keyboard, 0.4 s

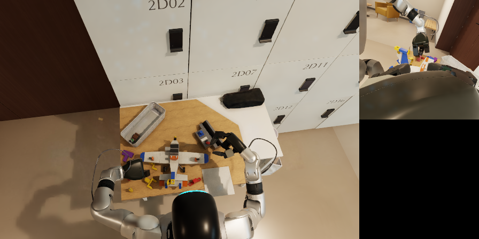R 130 885 340, -95 20 -23, -28 -24 93, 26, tips -29 67 130, -28 99 125, -56 43 54. L -189 1063 296, 2 94 34, 100 0 -5, 10, tips 6 76 128, 2 91 129, 43 42 58. Camera 1115, 0 88 47, 100 0 0

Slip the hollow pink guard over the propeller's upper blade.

R> a41 r10 w1 i3 q5 j9 z6 L> x10
